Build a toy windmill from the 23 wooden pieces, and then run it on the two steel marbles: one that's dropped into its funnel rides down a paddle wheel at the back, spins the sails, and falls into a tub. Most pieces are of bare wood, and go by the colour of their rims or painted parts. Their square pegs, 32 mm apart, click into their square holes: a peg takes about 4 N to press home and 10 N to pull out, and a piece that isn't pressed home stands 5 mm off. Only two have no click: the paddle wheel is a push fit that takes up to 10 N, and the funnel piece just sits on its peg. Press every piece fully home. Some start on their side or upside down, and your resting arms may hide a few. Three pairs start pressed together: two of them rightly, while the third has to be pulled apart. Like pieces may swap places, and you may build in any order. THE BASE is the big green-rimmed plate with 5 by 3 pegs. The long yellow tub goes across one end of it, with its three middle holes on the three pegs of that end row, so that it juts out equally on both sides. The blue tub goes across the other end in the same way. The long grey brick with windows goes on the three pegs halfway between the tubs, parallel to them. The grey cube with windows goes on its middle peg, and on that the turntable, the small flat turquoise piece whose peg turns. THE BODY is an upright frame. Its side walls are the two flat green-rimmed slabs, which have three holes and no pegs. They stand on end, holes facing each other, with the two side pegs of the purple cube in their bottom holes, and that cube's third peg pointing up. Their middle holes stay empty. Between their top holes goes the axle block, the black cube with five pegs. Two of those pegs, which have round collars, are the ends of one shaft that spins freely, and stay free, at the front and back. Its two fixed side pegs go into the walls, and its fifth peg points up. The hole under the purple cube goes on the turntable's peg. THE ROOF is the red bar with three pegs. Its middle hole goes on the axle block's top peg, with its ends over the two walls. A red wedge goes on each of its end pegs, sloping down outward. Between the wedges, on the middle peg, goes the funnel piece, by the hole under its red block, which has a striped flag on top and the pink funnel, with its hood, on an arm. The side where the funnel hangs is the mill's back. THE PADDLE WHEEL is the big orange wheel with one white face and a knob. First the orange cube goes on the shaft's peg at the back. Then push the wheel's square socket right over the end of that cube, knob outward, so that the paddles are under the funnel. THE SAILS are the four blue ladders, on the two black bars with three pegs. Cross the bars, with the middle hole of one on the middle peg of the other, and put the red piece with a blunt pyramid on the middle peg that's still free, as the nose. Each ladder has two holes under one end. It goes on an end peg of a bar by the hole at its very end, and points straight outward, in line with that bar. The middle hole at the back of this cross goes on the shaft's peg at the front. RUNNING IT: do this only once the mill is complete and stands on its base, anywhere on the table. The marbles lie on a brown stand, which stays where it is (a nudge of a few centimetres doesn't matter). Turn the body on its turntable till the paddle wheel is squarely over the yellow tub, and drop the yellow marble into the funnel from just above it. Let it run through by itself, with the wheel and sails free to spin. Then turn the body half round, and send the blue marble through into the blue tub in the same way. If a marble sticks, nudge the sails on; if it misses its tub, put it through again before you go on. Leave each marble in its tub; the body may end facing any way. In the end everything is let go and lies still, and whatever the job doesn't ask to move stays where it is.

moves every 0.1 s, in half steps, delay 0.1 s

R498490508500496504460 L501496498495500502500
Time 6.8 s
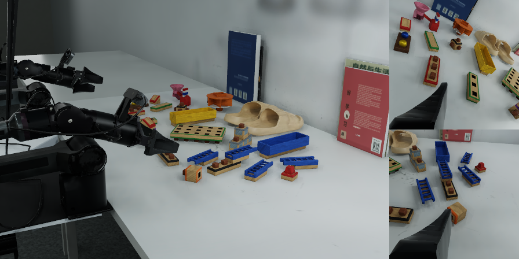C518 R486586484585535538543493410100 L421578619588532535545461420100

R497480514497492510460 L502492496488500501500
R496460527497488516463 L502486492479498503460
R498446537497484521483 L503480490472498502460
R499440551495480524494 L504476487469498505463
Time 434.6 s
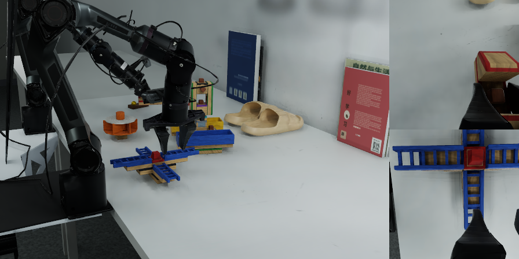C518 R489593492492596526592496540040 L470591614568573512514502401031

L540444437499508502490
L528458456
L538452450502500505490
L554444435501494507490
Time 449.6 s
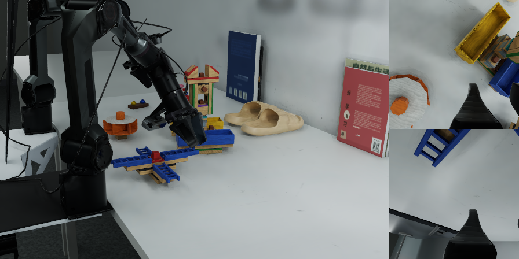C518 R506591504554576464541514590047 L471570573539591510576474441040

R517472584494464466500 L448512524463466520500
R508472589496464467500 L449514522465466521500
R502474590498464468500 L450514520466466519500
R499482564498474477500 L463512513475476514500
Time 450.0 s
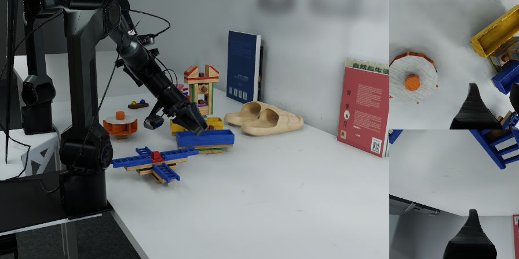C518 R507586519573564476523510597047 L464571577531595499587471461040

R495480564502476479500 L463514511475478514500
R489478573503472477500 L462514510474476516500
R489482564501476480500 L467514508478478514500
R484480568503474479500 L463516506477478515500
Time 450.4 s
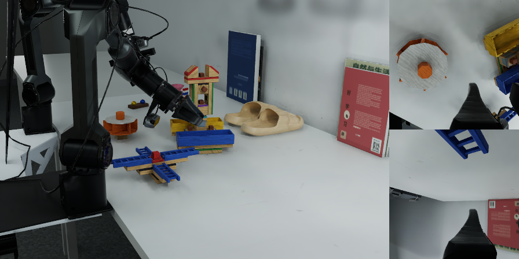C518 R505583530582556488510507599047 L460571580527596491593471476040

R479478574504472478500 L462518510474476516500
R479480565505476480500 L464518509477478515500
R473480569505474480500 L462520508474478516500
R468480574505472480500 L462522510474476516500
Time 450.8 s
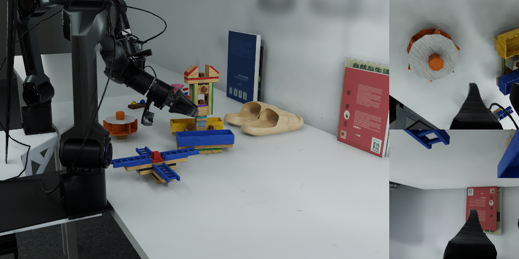C518 R502580540588548501497504600047 L455573582523596483596475490040

R468480569507474481500 L462520508475478514500
R464480569507472481500 L463522506475478514500
R460478572509472482500 L463524506472478515500
R460480567508474484500 L469524505475480514500
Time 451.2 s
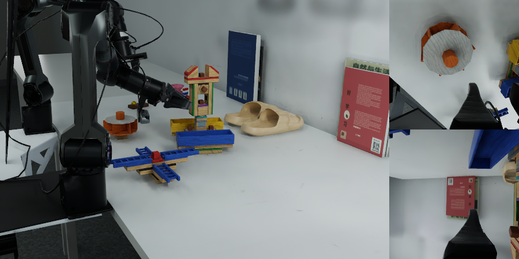C518 R496577551591539517481501598047 L449576584520594473598481506040

R465480563508476484500 L466528506473476514500
R466482559508476484500 L463532506469474514500
R477488542506484487500 L471524504475480510500
R497492528504492488500 L477524502474478507500
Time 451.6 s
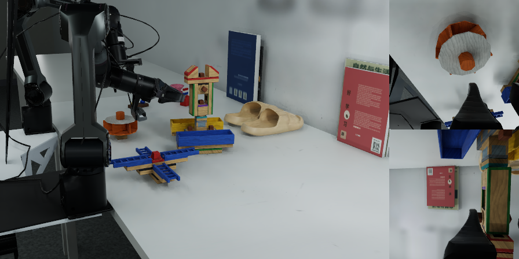C518 R490574560590531529469499595047 L444581586517591463597490521040

R512494517502498492500 L478524500474476507500
R513496511501500494500 L483522498478478505500
R511496505 L487522494482482505500
R505498503 L493522492486486502500
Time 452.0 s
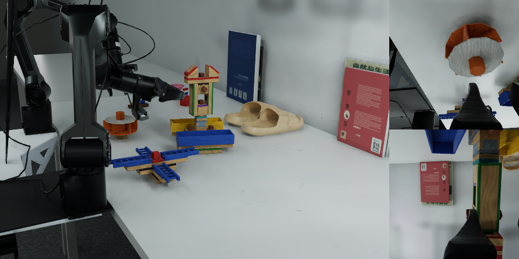C518 R491573562591529531468499595047 L441584586519588456594496533040

R503498504 L495522491486488502500
R503500504 L497518492488490501500
R503500504 L500516491490494502500
L501518489493496501500
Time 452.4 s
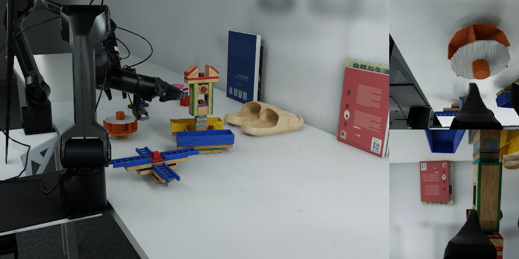C518 R491573562591529531468499595047 L440586586521586453593497537040

L502520487495496502500
L502520487496496503500
L498516490496498504500
L496514489496498504500
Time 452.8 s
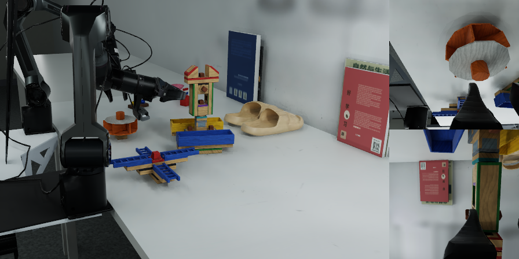C518 R492573563591528531468499595047 L441588585523585453592496538040

L495514491496498504500
L495512491496498504500
L495512491496498504500
L497508492496500504500
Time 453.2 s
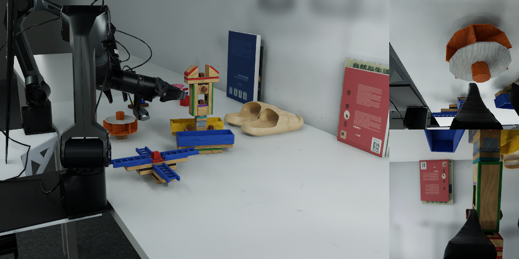C518 R492573562591528531468499595047 L441589585523585453592497539040

L498506495
hold
hold
hold
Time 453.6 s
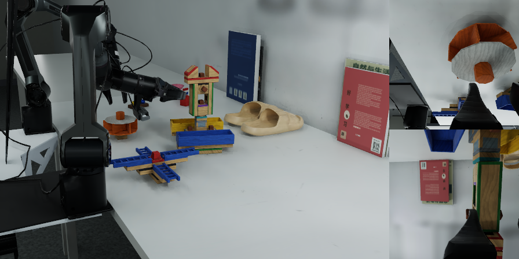C518 R492573562591528531468499595047 L440589584522585452592499539040

hold
R518504504500496500500
R531506509
R535510511500494500500
R528514511499494502500
R521516512499494502500
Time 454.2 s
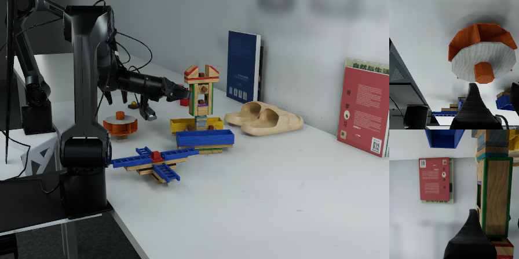C518 R497573563591527531468499595047 L440589584522585452592499539040

R517516511
R513512511
R511510510
R510508512
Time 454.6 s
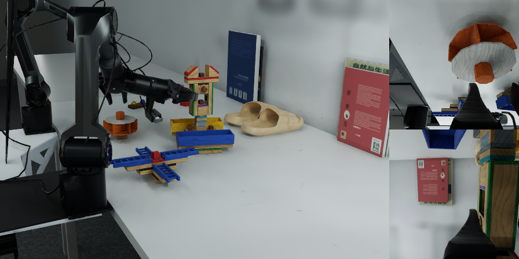C518 R500575564591527532467499594047 L440589584522585452592499539040

R508508511
R506508510
R505506509
R503506508
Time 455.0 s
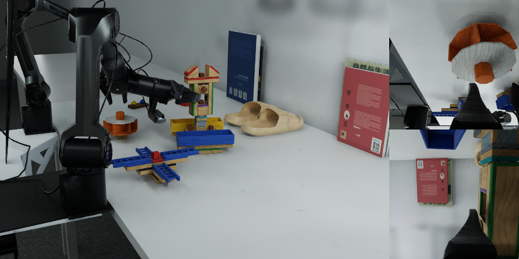C518 R502575565591527532467499594047 L440589584522585452592499539040

R499504506
R497504505501496503460
R497504505501496503460
R498504504501498503467
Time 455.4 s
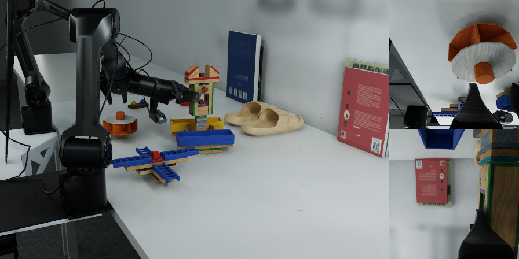C518 R502576566591527533466499594031 L440589584522585452592499539040

R497504501499498502469
R497504501499498502470
R499504502499498502470
R499504502
R497504501
R497504501
R497504501
R497504501
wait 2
L504516491
L506528483
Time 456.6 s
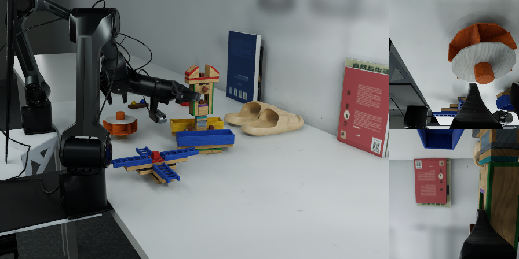C518 R502576566591527533466499594031 L440590584521585452592499539040

L509532482
L510530485
L509524487
L508520488
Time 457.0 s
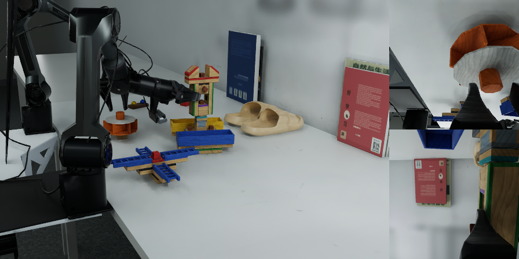C518 R502576566590527533466499594031 L441595581521585452592499539040

L506516492
L506514492
L506514492
L505512494
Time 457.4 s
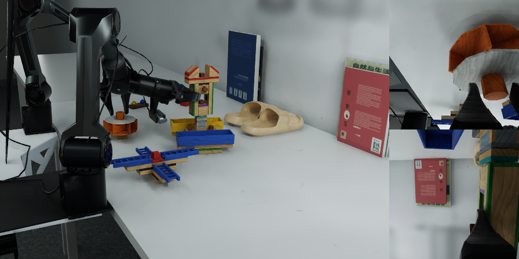C518 R502576566590527533466499594031 L442597580521585452592499539040

L503510495
L503510495
L502506496
L501504498
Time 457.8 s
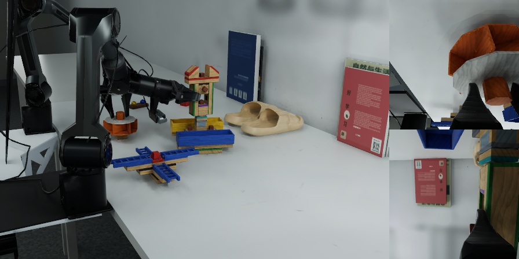C518 R502576566590527533466499594031 L443599579521585452592499539040

L501502498499500502460
L501502498499500502460
L500500500499500502475
L498502499499500502476
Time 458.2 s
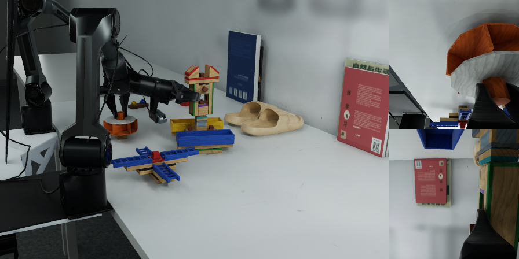C518 R502576566590527533466499594031 L443599579522585452592498539023

L498502499499500502476
L498500499499500502476
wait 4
L498488504501502498490
L499476506504502497490
L497476521512506490490
L500474536520510483490
L503472553528514474490
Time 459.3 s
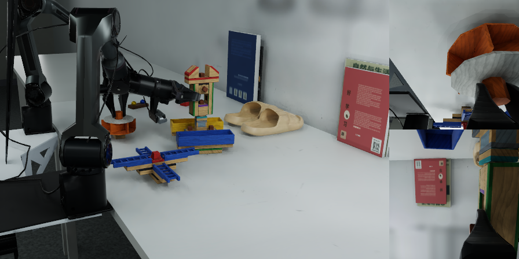C518 R502576566590527533466499594031 L442598580520586454593497536024

L504474564535516470490
L503476571539518466490
L504476573541520467490
L510476574544520466490
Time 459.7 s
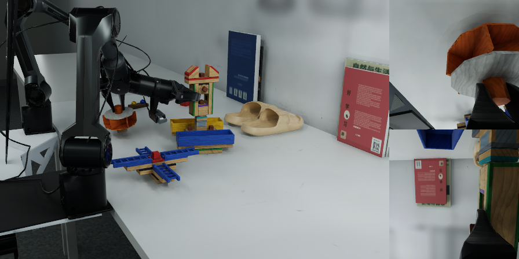C518 R502576566590527533466499594031 L441596589526590466595481524024

L517474575544520466490
L523474576545520467490
L527472576545520467490
L533470574545520467490
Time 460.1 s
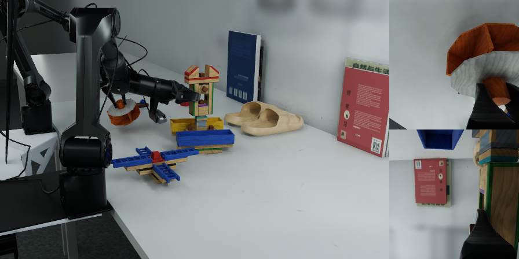C518 R502576566590527533466499594031 L442594600535592481594466507024

L535468573547520468490
L541464571547522468490
L542460570547522468490
L543454566546524469490
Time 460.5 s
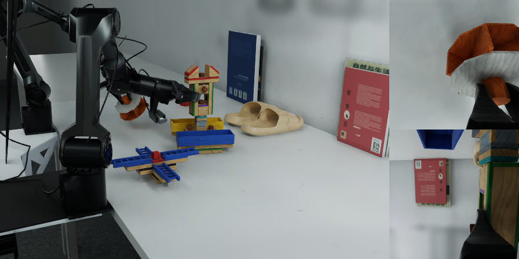C518 R502576566590527533466499594031 L447592610544590497589456487024

L545452562548524470490
L547448559548526470490
L548446557548526470490
L547446550547528472490
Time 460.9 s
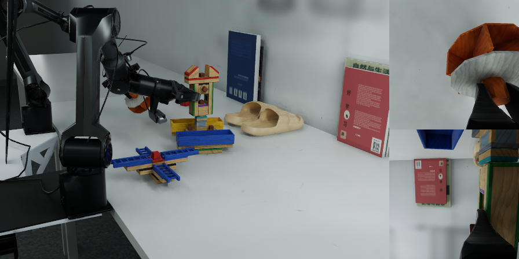C518 R502576566590527533466499594031 L453587619554584509581452465024

L547446545546528474490
L547448541547528476490
L546448538547528476490
L548446533547530476490
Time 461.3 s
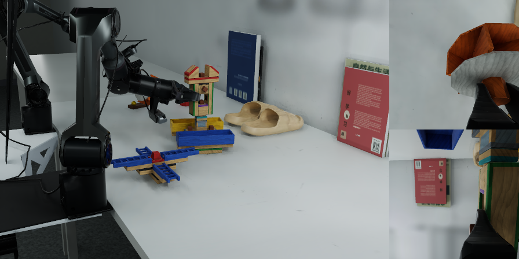C518 R502576566590527533466499594031 L459583625562576519570456444024

L548442528547532476490
L548442521545532476490
L548442517545532477490
L547442510545534477490
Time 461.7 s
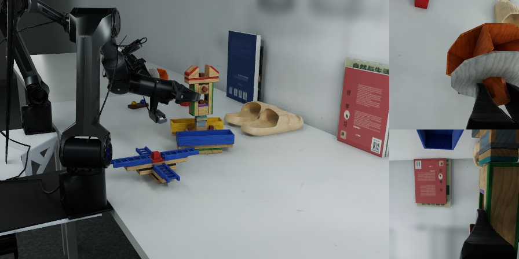C518 R502576566590527533466499594031 L465578629571567523557466425024

L547444505545534477490
L545442500545536477490
L545442495545536477490
L543442490545536477490
